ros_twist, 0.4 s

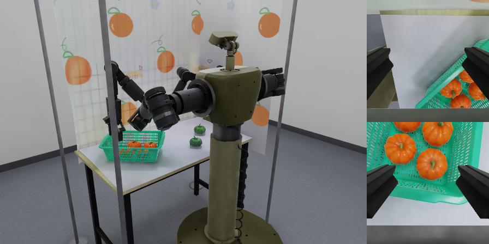R 430 111 169, 26 41 -87, 84 -54 0, 68. L 337 430 211, 0 3 -100, 100 -1 0, 78. Camera -824 960 746, 72 -60 -34, -64 -77 0

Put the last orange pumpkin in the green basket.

right_twist: {linear: {x: -0.049, y: -0.088, z: 0.108}, angular: {x: 0.00, y: 0.00, z: 0.00}}
right_gripper: {position: 0.077}
left_twist: {linear: {x: 0.000, y: 0.000, z: 0.000}, angular: {x: 0.00, y: 0.00, z: 0.00}}
left_gripper: {position: 0.078}
